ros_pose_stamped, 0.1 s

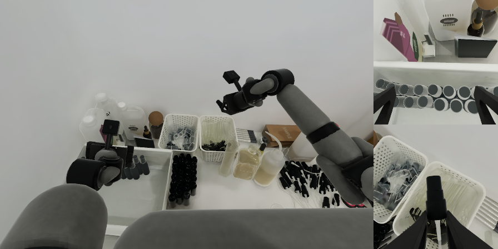R 581 -100 232, 47 35 -81, 46 -88 -11, 21. L 433 294 176, 74 15 -66, 1 -98 -21, 89. Base. Camera 63 57 696, 69 -2 -73, -1 -100 1
right_pose: {position: {x: 0.5809, y: -0.1001, z: 0.2316}, orientation: {x: -0.927, y: -0.211, z: -0.284, w: 0.122}}
right_gripper: {position: 0.0209}
left_pose: {position: {x: 0.4335, y: 0.2940, z: 0.1756}, orientation: {x: -0.909, y: 0.037, z: -0.403, w: 0.097}}
left_gripper: {position: 0.0888}
base: {forward: 0.0000, left: 0.0000, turn_left: 0.000}

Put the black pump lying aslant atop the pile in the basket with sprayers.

right_pose: {position: {x: 0.5904, y: -0.0808, z: 0.1877}, orientation: {x: -0.942, y: -0.187, z: -0.263, w: 0.096}}
right_gripper: {position: 0.0181}
left_pose: {position: {x: 0.4334, y: 0.2941, z: 0.1755}, orientation: {x: -0.909, y: 0.037, z: -0.403, w: 0.098}}
base: {forward: -0.0002, left: -0.0001, turn_left: 0.001}
